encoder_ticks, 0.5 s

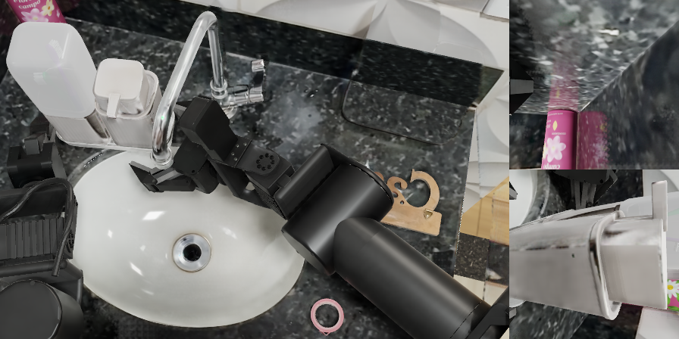R joints -45 -6 76 -67 -39 8 15, 449 239 17, 24 91 -35, 97 -25 0, 96. L joints 21 26 -12 -118 104 -45 26, 426 391 17, 83 39 -39, 38 11 92, 0. Camera 164 13 750, 35 9 -93, 26 -97 0
1535,1976,2915,1281,1600,2141,2223,96,2283,2341,1910,707,3228,1539,2344,0

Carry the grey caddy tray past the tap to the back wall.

1522,1990,2922,1324,1592,2114,2242,31,2276,2339,1905,711,3224,1536,2347,0
